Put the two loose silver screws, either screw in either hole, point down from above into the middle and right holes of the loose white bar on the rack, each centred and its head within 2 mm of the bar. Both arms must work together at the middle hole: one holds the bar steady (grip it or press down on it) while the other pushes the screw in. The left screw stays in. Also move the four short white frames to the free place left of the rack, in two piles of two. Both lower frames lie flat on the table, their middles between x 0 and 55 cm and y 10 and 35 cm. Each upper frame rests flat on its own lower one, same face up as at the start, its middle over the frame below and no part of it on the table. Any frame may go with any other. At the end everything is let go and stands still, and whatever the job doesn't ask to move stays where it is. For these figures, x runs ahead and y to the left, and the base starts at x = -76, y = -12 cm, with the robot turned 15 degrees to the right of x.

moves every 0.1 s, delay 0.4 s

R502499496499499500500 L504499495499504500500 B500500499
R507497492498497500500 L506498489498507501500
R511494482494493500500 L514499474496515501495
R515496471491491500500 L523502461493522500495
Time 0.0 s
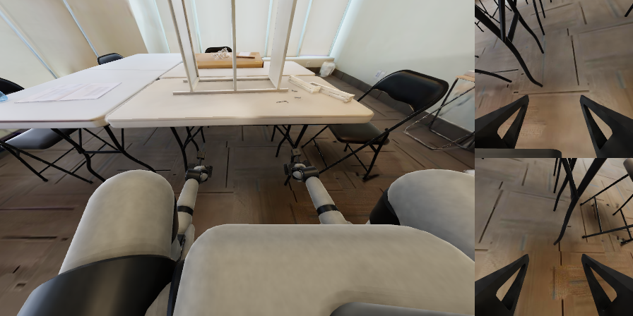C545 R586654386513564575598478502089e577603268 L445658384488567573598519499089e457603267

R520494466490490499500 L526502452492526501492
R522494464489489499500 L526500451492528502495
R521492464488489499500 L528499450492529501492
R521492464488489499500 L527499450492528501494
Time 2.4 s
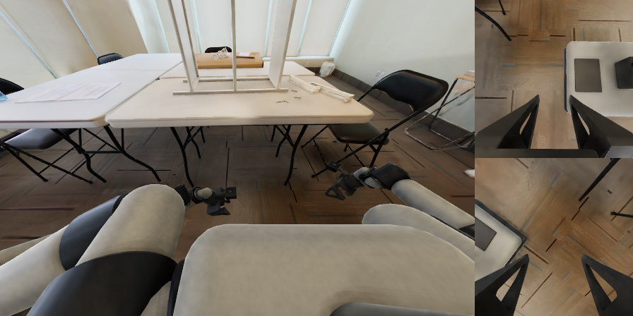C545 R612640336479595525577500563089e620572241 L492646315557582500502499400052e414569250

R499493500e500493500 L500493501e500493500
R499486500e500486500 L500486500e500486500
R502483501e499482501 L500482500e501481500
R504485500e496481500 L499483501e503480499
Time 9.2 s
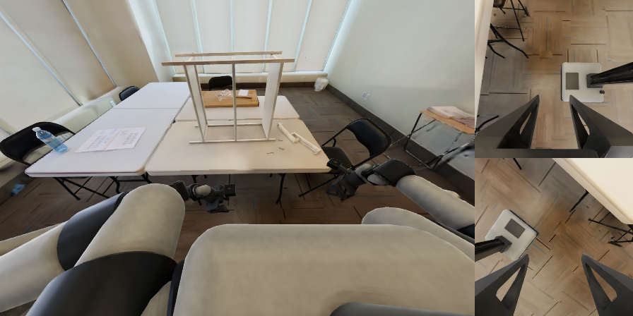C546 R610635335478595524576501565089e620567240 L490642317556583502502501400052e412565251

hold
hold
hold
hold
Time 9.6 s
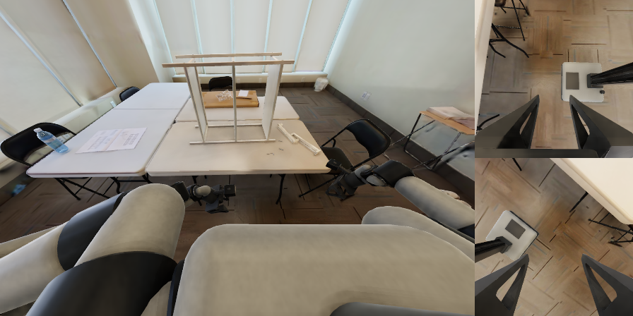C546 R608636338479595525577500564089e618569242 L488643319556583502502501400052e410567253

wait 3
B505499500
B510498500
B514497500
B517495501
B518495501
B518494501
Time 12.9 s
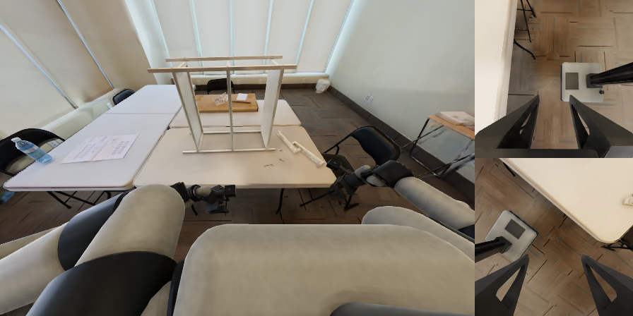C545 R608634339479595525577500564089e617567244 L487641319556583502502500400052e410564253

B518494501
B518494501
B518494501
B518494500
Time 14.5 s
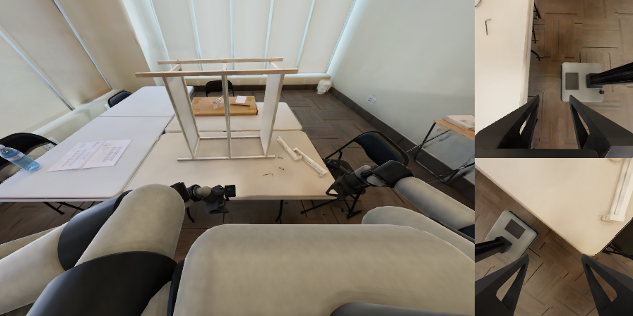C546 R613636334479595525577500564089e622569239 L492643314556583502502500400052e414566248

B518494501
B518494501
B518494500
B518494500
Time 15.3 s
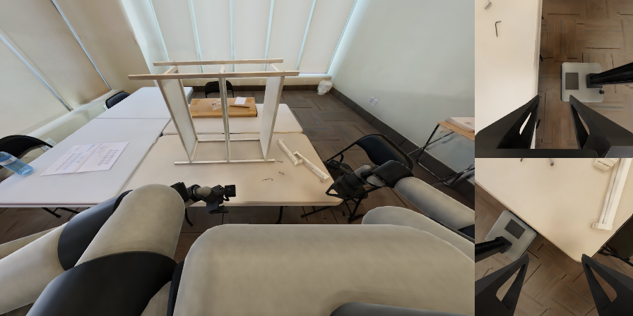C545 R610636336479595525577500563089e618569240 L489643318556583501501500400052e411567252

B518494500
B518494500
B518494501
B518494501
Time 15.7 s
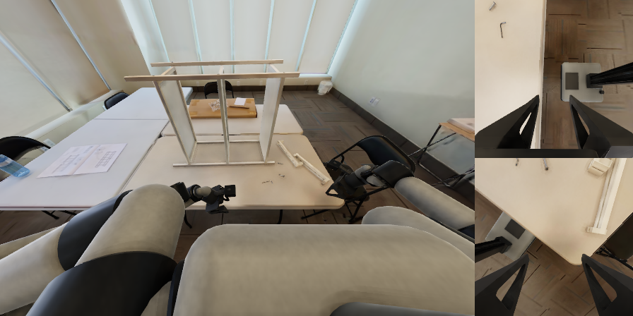C545 R609642335479595525577500564089e618574240 L489648317556583501502500400052e411572251

B518494501
B518494500
B518495500
B518495501
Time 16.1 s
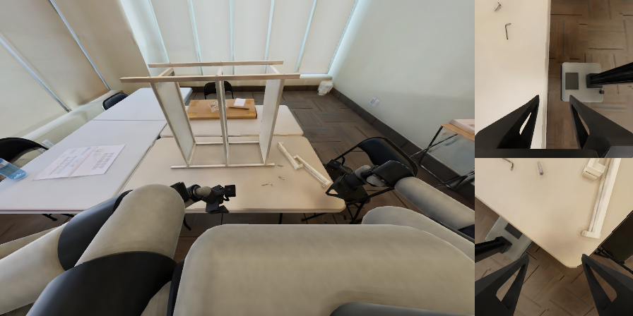C545 R612638334479595525578500563089e619571238 L491645316556583501501500400052e412569251

B518495501
B518494501
B518494501
B518494501
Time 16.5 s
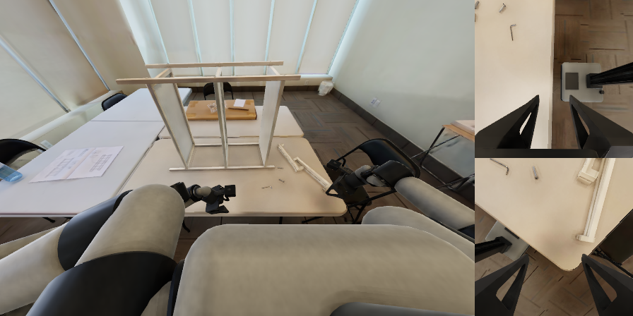C545 R609637335479595525577500564089e618570240 L488644316556583501502500400052e411568250

B518494500
B518494500
B518494501
B518494501
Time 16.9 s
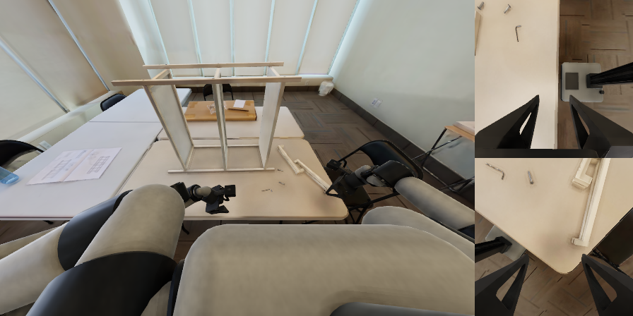C545 R609636335479595525577500564089e618569240 L489643316556583501502500400052e411566250

B518494501
B518494501
B518494501
B518494501
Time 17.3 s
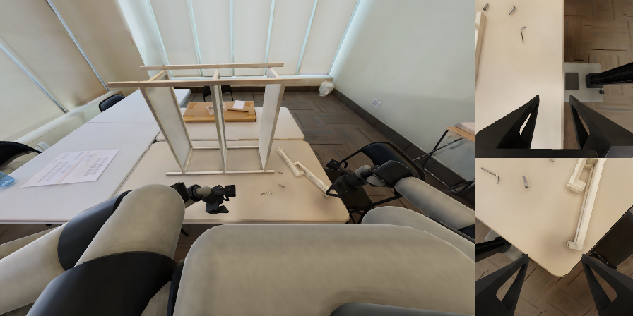C546 R612638334479595525577500563089e620571238 L491645315556583501501500400052e413568250

B518494500
B517494500
B517494501
B518494501
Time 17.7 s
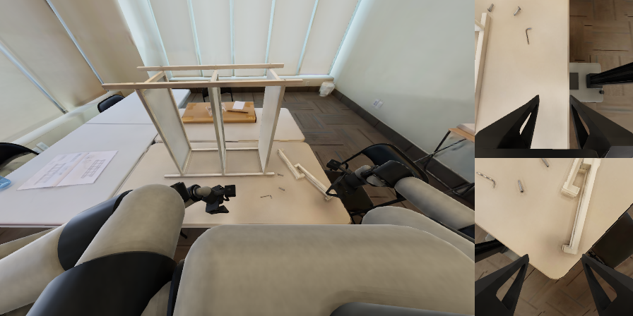C546 R611638334479595525578500563089e619571239 L490645316556583501501500400052e411568251

B518494501
B518494501
B518494500
B518495500
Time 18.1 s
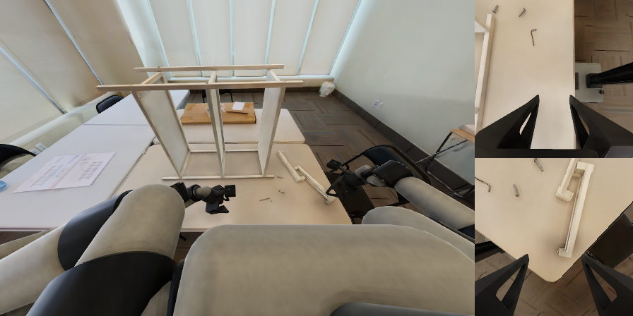C545 R610639335479595525577500564089e618571239 L489646316556583501502500400052e411569250

B518495501
B518495501
B518494501
B518494501
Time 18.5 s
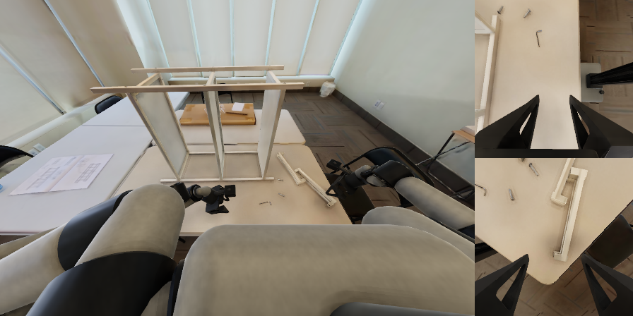C545 R612638335479595525577500563089e620570240 L491645317556583501501500400052e412568252

B513495500
B508496500
hold
hold
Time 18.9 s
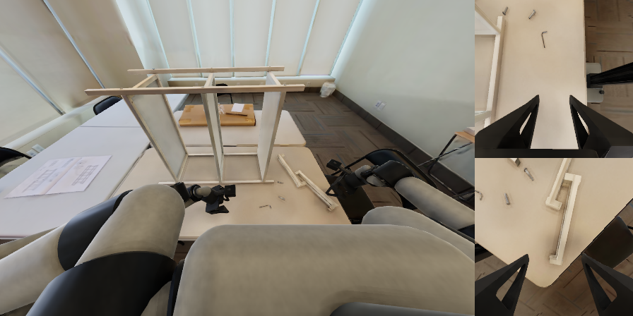C546 R615637336479595525576500565089e624570241 L494644316556583502503500400052e416567249

hold
hold
R502504500502503501460 L505498503
R504511500504506502460 L509497506500500501500
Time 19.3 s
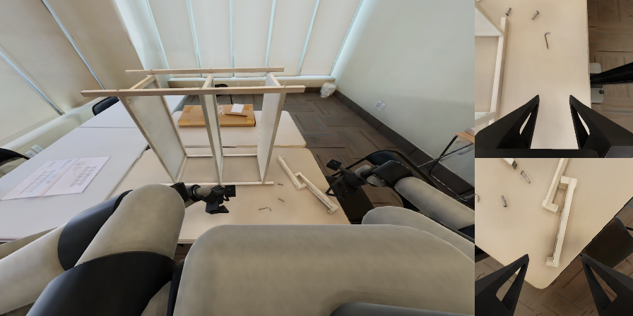C545 R609636337478595524576500565089e619569242 L489643316556583502504500400052e412566249

R508523500507512505472 L520495513500501503500
R510534498509516507493 L528493522500501504500
R508530497508514506500 L535489527501500502495e522520529
R504519497505509504500 L533487529502500502495e521511534
R503506501503504502500 L521489524502500503500
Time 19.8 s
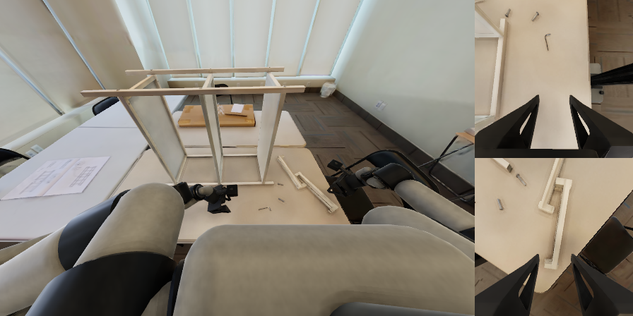C545 R610638338478593530579499561049e618572240 L491643317555583501503500400052e414570250

R503500502 L514491517
R501498502 L507496505
R501497502
R501497502
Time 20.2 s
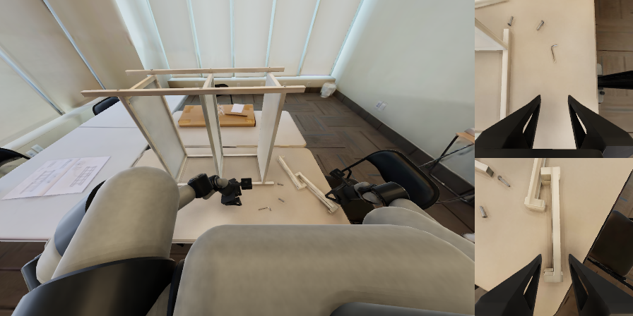C545 R612649337477588541588501548045e612581235 L503641325552586500502499400047e421578258

hold
hold
hold
hold
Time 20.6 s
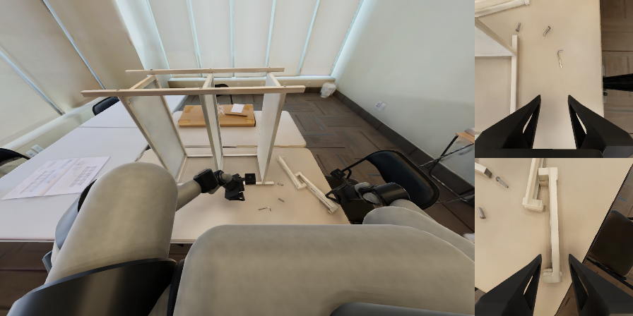C545 R613650337477588541588501547045e611582235 L506640328551586501502500400047e424579262

R500502500
R500504500
R501511499
R501518499
R501522499
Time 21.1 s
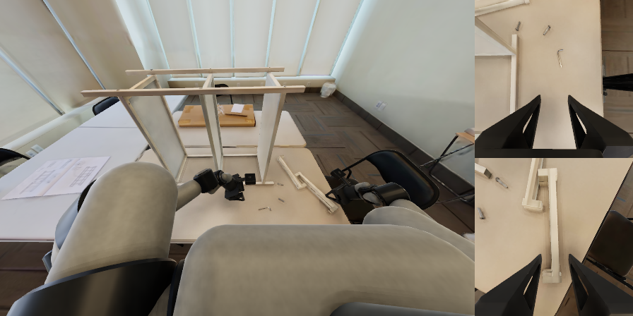C545 R613649337477588542588501547045e611582235 L506640328551586501502500400047e424579262

R501521500
R502518501
R502517501
R501511501
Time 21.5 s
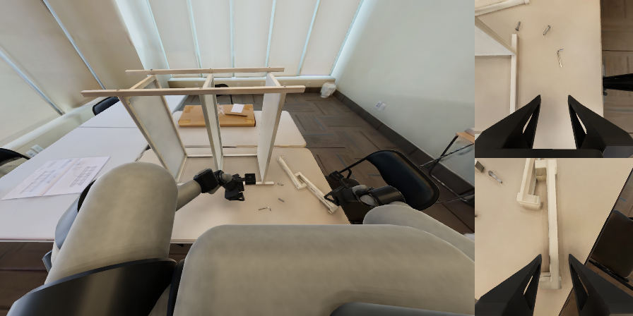C545 R613655337477588542588501547045e611583236 L506640328551586501502500400047e424579262

R500506500
hold
hold
R500500499500500500460
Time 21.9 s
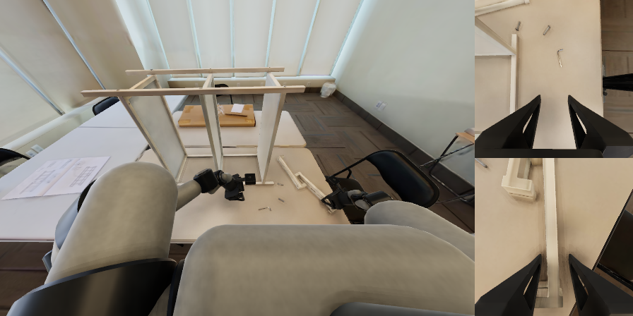C545 R614663337477588542588501547045e610585238 L506640328551586501502500400047e424579262

R500501499500500500460
R500500499500500500470
R500500499500501500486
R500500499500500500486
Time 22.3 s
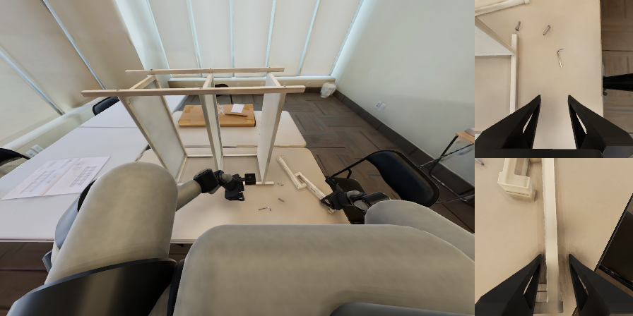C545 R614664338477588542588500547038e609585239 L506640328551586501502500400047e424579262

R500499500500500500486
R500494499
R500488499
R497472499500499500490
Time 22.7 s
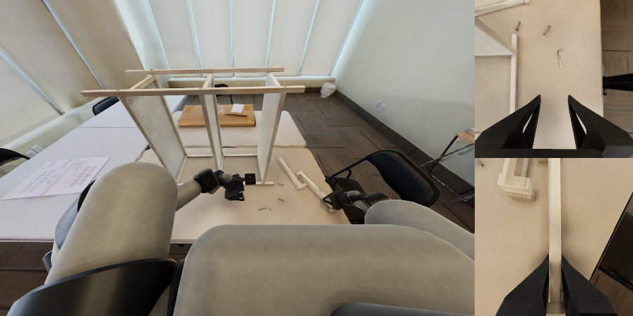C545 R614664338477587543588500547016e609585238 L506640328551586501502500400047e424579262

R494455502501496500490
R473458502501483500490
R452472497500472501490
R438495485498467502490
R441510479498468500490
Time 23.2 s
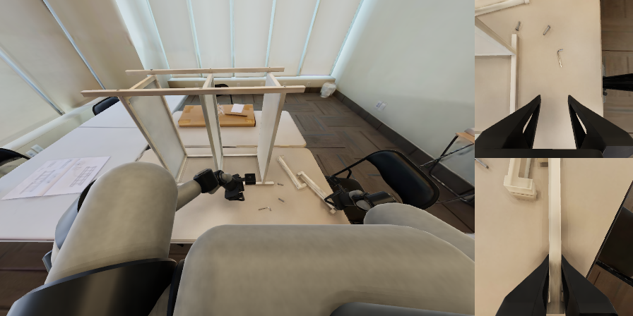C545 R614658336478588542589500546016e610584236 L506640328551586501502500400047e424579262

R438513480498469499490
R434510482499470500490
R435500501501477500490
R437492518502485499490
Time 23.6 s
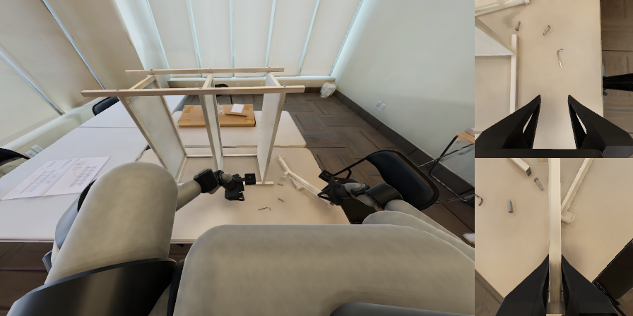C545 R597650335464587533567499574016e615577236 L506640328551586501502500400047e424579262

R435488523503486499490
R432491518503485500490
R437493507502481501490
R443494498502478502490
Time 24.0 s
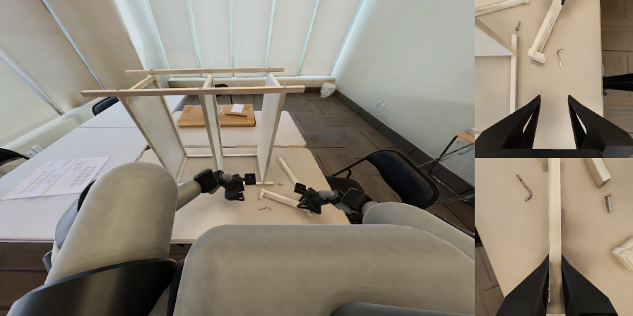C545 R570658326456589514536504593016e616574244 L506640328551586501502500400047e424579262

R463491502502483502490
R478487508502489502490
R493490509501495500490e499495511
R497494504
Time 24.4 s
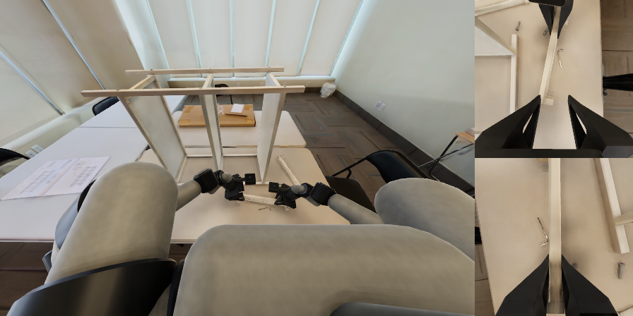C545 R543658328454589504512501599016e609582254 L506640328551586501502500400047e424579262

R498497500
R498497499
R498496499
R499497500
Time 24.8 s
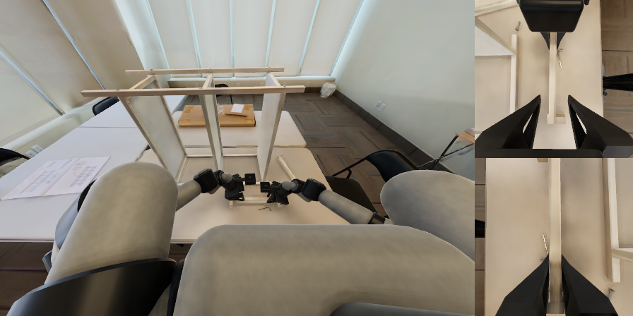C545 R536655330453588500498499600016e607583259 L506640328551586501502500400047e424579262

R499498500
R499498500
R500498500
R500498500
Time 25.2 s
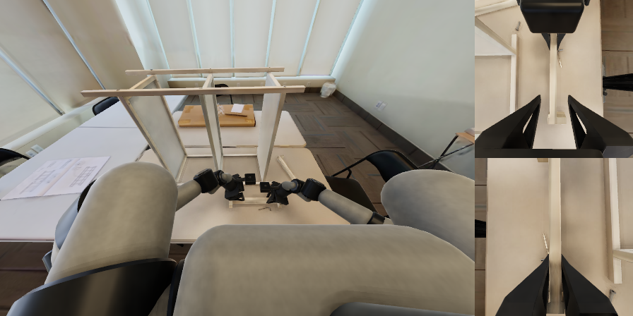C545 R536656329453588499498500600016e607582259 L506640328551586501502500400047e424579262

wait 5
L501502500
L501504500
L503511501
L505516501
L507520500
L508521500501501499500e508506502
L508520500e507505502
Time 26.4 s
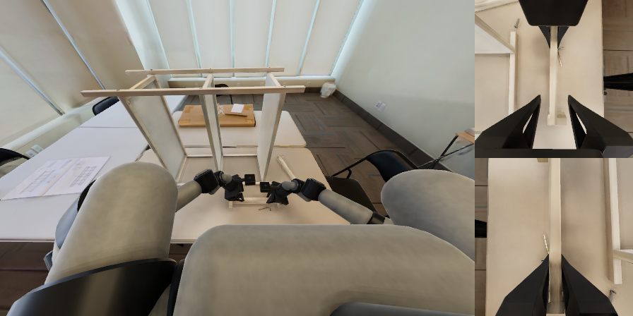C545 R535655329453588499498500600016e607582259 L505642328550587501503499400047e425580262

L507517501
L505509506503500499500
L505506503
L504501501501500499460
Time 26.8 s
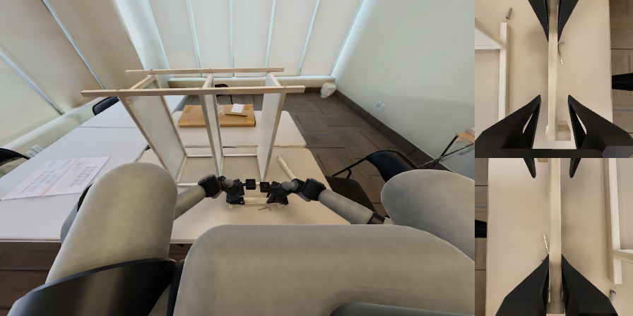C545 R535655329453588499498500600016e607582259 L506651327550587499502498400047e427583262

L504500500501500499460
L503499500501500499469
L503498501501500499486
L502499500501500499486
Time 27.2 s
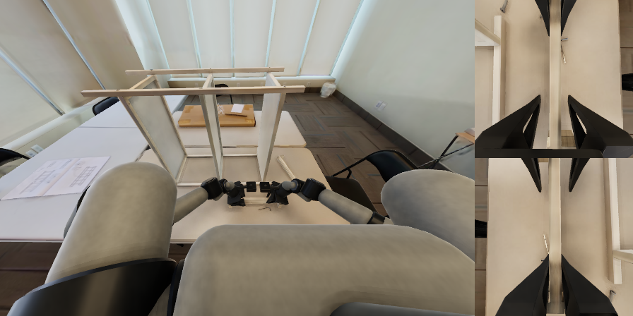C545 R535655329453588499498500600016e607582259 L507656329549587500502499400039e429585263

L502498500501500499486
L502498500
L502498501
hold
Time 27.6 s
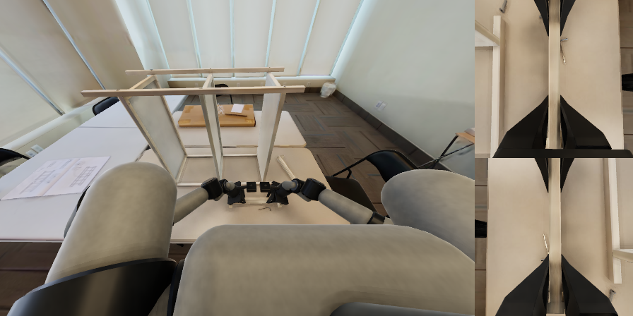C545 R536655329453588499498500600016e607582259 L507656329549587500502499400016e429585263

L501498501
L501498501
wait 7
R499499500500500500532
R499499500500500500532
R500499500500500500525
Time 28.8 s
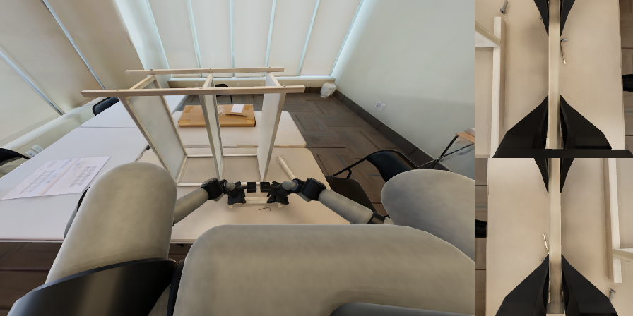C545 R536655329453588499498500600016e607582259 L508656329550587501502500400016e429585263

R502500499500500500506 L498499500
L498499500
L498499500
hold
R501494501
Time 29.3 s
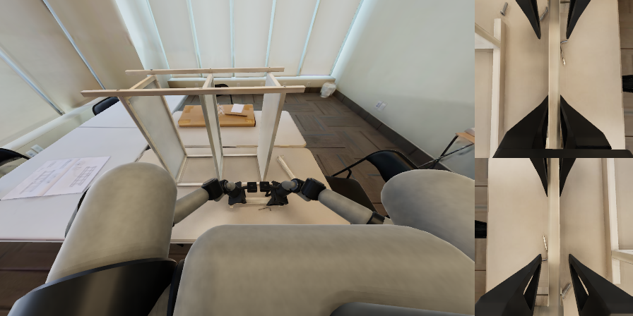C545 R535655329453588499498500600045e607582259 L508656329550586501501500400016e430585263

R501488500
R504475502500502500500 L492499498500499500490
R510466505500505499500 L484499495
R525477519501516499500 L463501489500496499490
R536494526500525499500 L448502486500494499490
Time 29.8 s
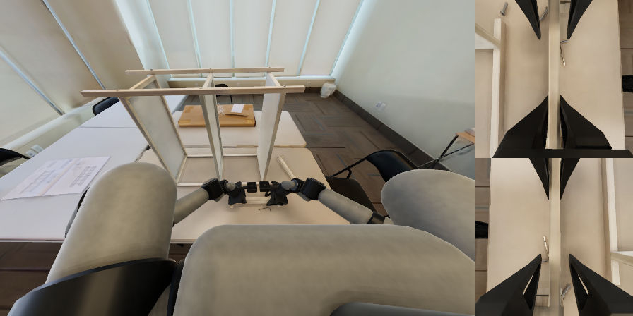C545 R534654329452588499498500600046e607582259 L508656329550586501501500400016e429585262

R542508527499529499500e501502495 L435505480499492501490
R538509525498528500500e497506497 L433505477498492501490
R540507528499529499500 L432503478498491501490
R539504532501530500500 L429503480498489501490
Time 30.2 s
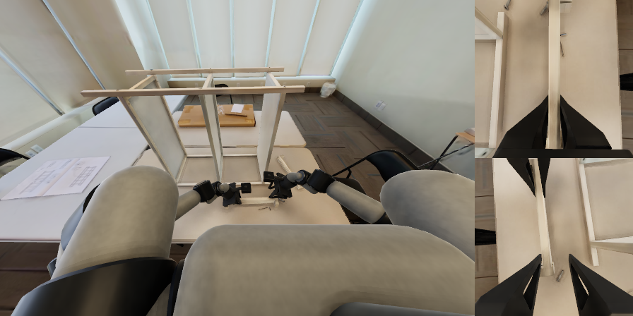C545 R540643335451587508513498599046e610579259 L499655327552585504505502400016e424580258

R535504529500529501500 L430502481498487501490
R536507527499529501500 L427503482498486502490
R536505529500529501500 L426501485499484502490
R536504530500529501500 L426500486499483502490
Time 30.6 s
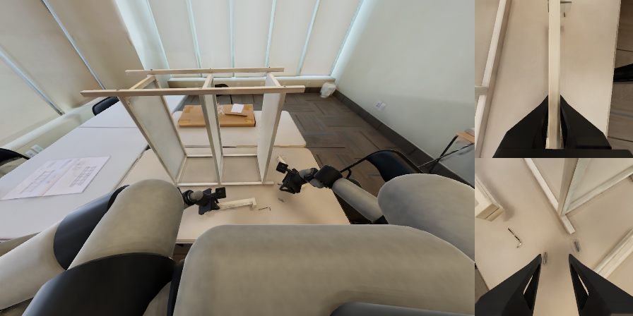C545 R556645347459588526552499585046e608583257 L473656320551585511519501402016e412564251

R533503528500527501500 L428499486498481501490
R530500528501525501500 L429498488499480501490
R521499520501518500500 L430497490500480501490
R513500512500511500500 L429495493500479501490
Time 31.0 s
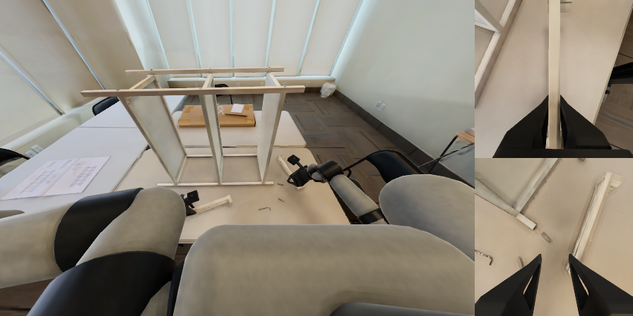C545 R572648359473588539582500557046e599591259 L445657314548585521540500408016e407545252

R508500506500506500500 L429494495500478501490
R507499502500503499500 L430494495500477501490
R504499500 L431494496500476500490
R504499500 L432493498500475500490
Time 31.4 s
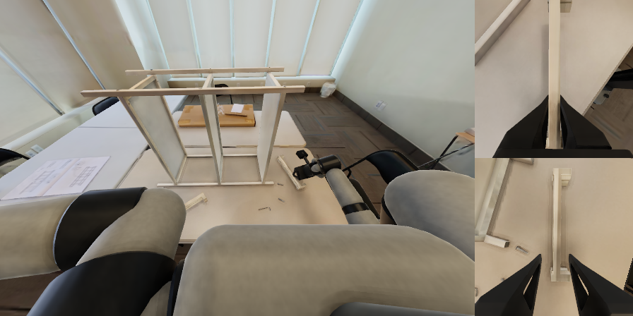C545 R581649368484587546595501531046e590597265 L417658308540586532565498424016e407538254

R504500500 L435493505501473499490
R504500500 L435494510501471499490
R503499500 L440496517501470500490
L447496524501469499490
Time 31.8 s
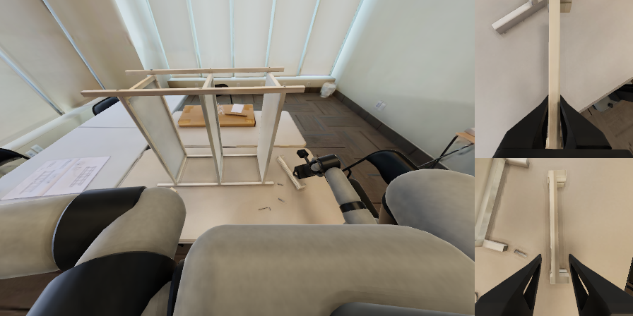C545 R582649369484587547596502528046e588597266 L387656305524587543587500451016e407539253

L456502524502470499490
L461509519502472499490
L481519510501484499490
L498525505501495499490
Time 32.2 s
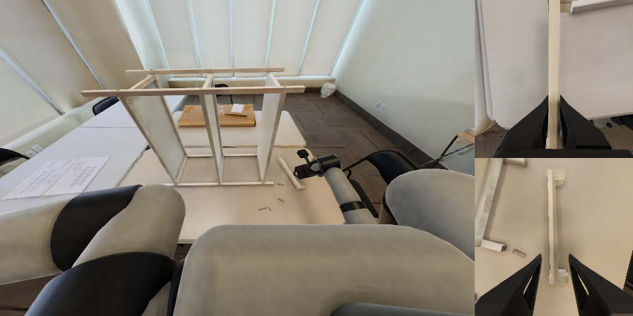C545 R583649369485587546596501528046e588597266 L361656307504587548600500491016e407546252

L505519504
L504510504
L499501505
L497500505
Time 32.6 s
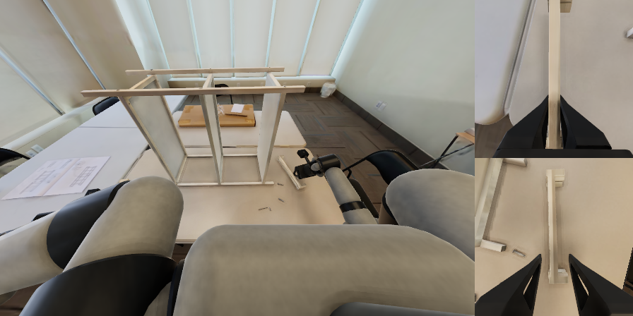C545 R583649369486587547596501528046e588597266 L347660313488587548598501522016e410560254

L500502504
L501503504
L503503503
Re504496500 L504504501
